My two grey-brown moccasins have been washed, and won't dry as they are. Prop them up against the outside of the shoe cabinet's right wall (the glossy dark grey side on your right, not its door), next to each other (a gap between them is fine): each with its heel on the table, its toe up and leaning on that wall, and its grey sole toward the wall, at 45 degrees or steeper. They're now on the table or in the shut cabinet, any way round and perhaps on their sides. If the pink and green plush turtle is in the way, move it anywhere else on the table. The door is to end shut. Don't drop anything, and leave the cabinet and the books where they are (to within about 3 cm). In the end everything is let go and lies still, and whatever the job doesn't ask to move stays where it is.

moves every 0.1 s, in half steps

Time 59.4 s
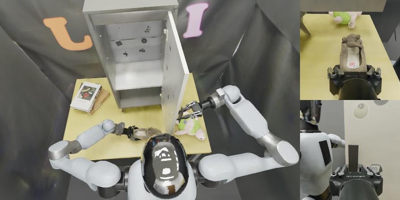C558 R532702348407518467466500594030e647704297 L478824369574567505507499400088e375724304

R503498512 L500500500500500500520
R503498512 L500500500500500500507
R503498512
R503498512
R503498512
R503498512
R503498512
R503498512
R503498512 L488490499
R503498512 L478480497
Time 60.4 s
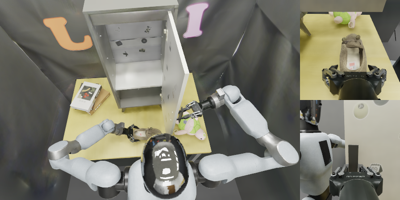C558 R532702348407518467466500594030e647704297 L476823369574567505507499400101e374723303

R503498512 L468470498
R503498512 L466464498
R503498512 L452450497
R503498512 L439440494
R503498512 L446446498
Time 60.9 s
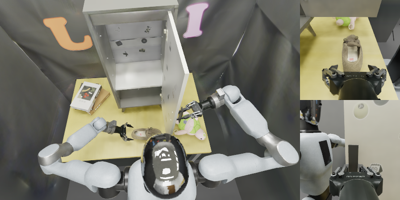C558 R532702348407518467466500594030e647704297 L464812368574567505507499400101e370716296

R503498512 L460456499
R503498512 L482476497
R503498512 L494490500
R503498512 L502498498
R503498512 L502498496
R503498512 L502498498
R503498512
R503498512
R503498512
R503498512
R503498512
R503498512
R503498512
R503498512
R470498504502510500490 L480484503502492496500
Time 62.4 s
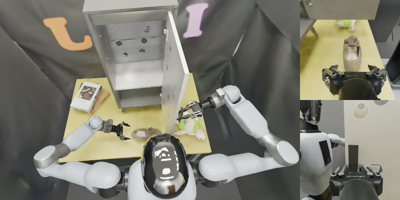C558 R531702348407518468467500595030e647704297 L460807368575566505508500400101e368712291

R440498498502516500490 L460466507504482494500
R408500498500522500490 L427448513505468492500
R392500503500526500490 L413430512507462487500
R385500512502526502490 L399426513507458487500
R385500518502526502490 L402424511509456487500
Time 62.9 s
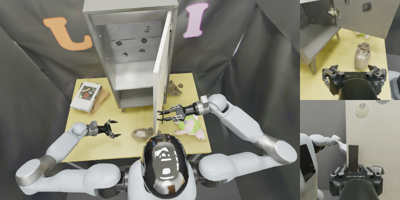C558 R506702348402518487487500599029e645706301 L439790373575557534539503408101e365699271

R386500530500528500490e473546576 L402424509509456489500
R388500536500528500490e460556593 L402424507509456487500
R393498547500534500490 L402424505511456487500
R395500555500540500490 L400426503511454487500e524424434
R400500563502540500490 L402424503511454485500e526426444
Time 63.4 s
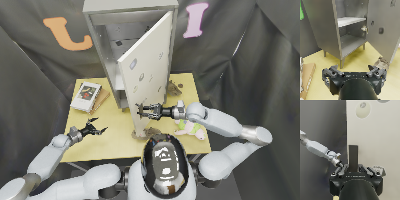C558 R477702359403518518518501598028e632717326 L412768376560542568574504433101e369681250

R404500569502540500490 L404426500511456487500
R409500578502540500490 L404426500513456487500
R413500584500540500490e377490612 L404428498513456485500
R420500594500542500490e376474598 L426442497511466489500
R426502599500542500490 L446458496509474491500
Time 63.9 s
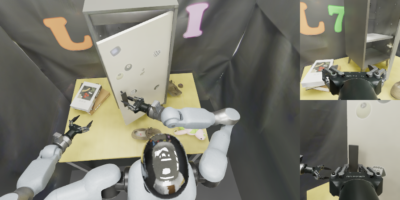C558 R455702381417518553553500585028e602719353 L389750376535527590593500464101e375671238

R435502607500540500490 L474480498504488496500
R441502610500540500490 L492498499
R453502607500540500490e392470539
R463502603500536500490e408462528
R477502578500526498490
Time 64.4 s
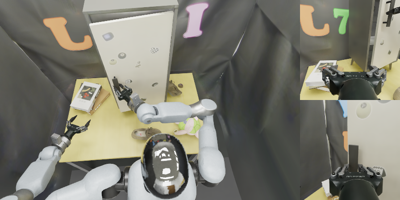C558 R443702406439518577578500562028e575715364 L387748376532526591594499467101e376670236

R488502555500518500490
R493500541500514500490
R493500539500514500490e472472508
R496502524500508500490e486474505
R499500510
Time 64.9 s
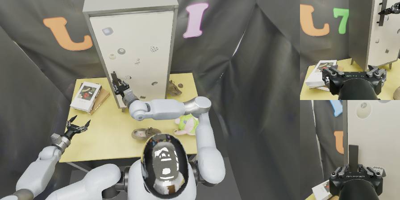C558 R441702415447518583584500554028e568711366 L387748376532527591594500467101e376670236

hold
hold
R500500502500500500532
R500500500500500500532
R500502500500500500528
R500502500500500500510
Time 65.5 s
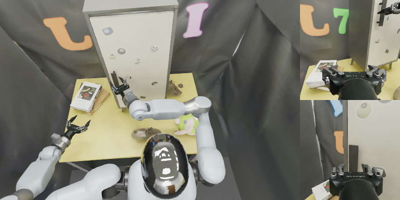C558 R441702415447518583584500554058e568711366 L387748376532527591594500467101e376670236

hold
hold
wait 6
R510498473
R519496449
R517494431
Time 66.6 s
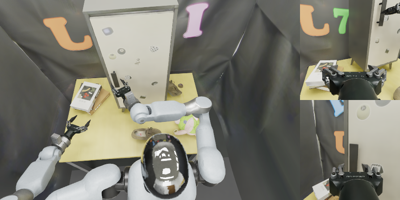C558 R444702409448518583585499553059e568711366 L387748376532527591594500467101e376670236

R517492431
R509492457e502488502
R501496484e500486502
hold
hold
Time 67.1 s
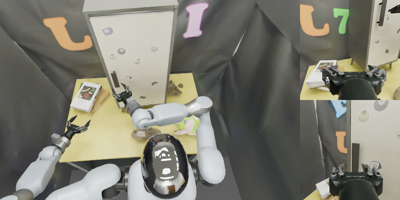C558 R446701402447518583584500554059e570710366 L387748376532527591594500467101e376670236

hold
hold
R508526497499490492540
R514554495497482486540
R536594496495472478532
R545622487492462470513
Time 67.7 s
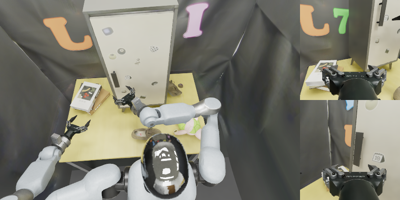C558 R449714400435526572573492568099e583710363 L387748376532527591594500467101e376670236

R563632490490464469500
R563626484486466469500
R569626479484466469500e595462458
R573618479482466471500e581452458
R581616485482470469500
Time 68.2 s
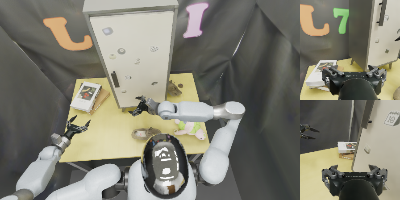C558 R464746392426553541541488590101e609704353 L387748376532527591594500467101e376670236

R583614480480470469500
R584610474478470469500
R589608476478472469500e517452487
R588604474478472467500e502446498
R592602474478472465500
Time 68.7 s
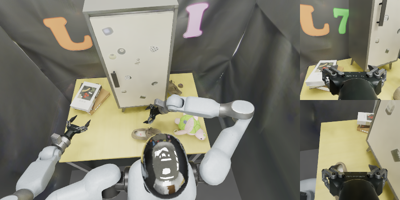C558 R485774382437578506510500600101e614695349 L387748376532527591594500467101e376670236

R586602470476472468500
R582606466476472468500
R558614468480478471500e444486536
R532620470484484477500e435504540
R500598476493490486500
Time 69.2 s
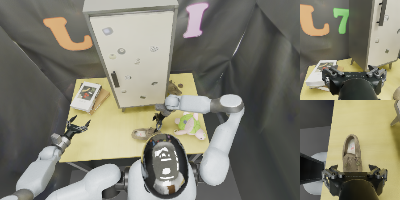C558 R500801373459589480491518598101e604692356 L387748376532527591594500467101e376670236

R477574486
R479536491
R492512497e486498507
R498502504e494490502
hold
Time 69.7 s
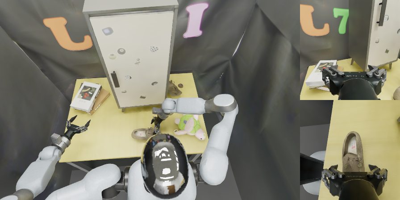C558 R497808371460589479491518598101e599695359 L387748376532527591594500467101e376670236

hold
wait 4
R488518497500502502500
R475538492
R469558482
R463568480e449530519
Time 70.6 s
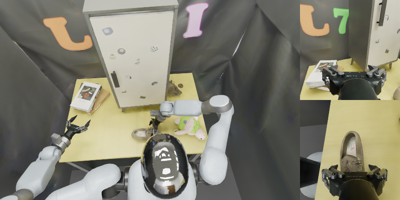C558 R492816371459589481492517598101e595700360 L387748376532527591594500467101e376670236

R471560484e451520517
R485548487
R489540493
R487538489
R493522492498500500460
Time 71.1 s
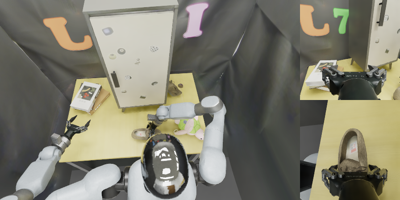C558 R487826368459589480491518598096e587705363 L387748376532527591594500467101e376670236

R500508496498500500460e490496503
R502502500500500498460e492492503
R504504496500500498460
R502502496500500500460
R502502496500500500460
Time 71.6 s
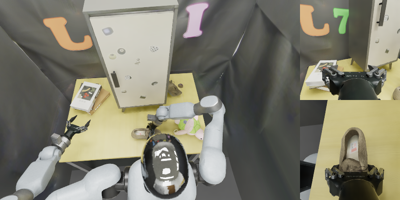C558 R487827368459589480492518598089e586704363 L387748376532527591594500467101e376670236

R502502496
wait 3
R502482498
R502464498
R498426506504498502490
R495394514508496503490
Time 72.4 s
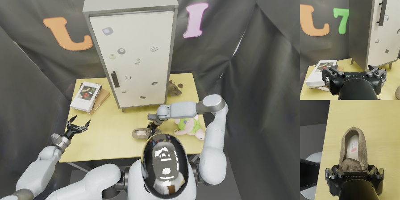C558 R489819367460589480491518598089e589699363 L387748376532527591594500467101e376670236

R500410530530480506490e518416493
R507444542553464508490e515422489
R519472537557458506490
R518482535556460504490
R519484539556462504490
